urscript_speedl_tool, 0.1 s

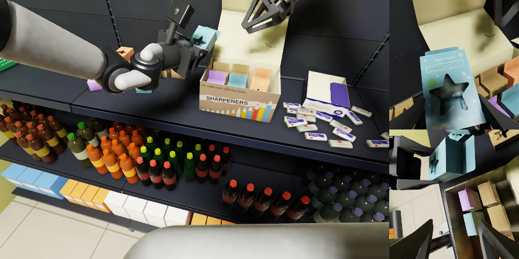R 131 163 496, -71 71 -2, 44 47 76, 50. L 7 215 489, 64 17 75, 72 20 -66, 51. Base. Camera 386, 0 73 69, 100 0 0

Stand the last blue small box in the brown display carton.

speedl(in_tool([0.021, 0.011, -0.032, 0.27, 0.29, 0.39]), a=5) # right
rq_move(111) # right
speedl(in_tool([0.021, 0.029, 0.001, -0.30, 0.36, 0.25]), a=5) # left
rq_move(122) # left
set_base([0.000, 0.000, 0.00])
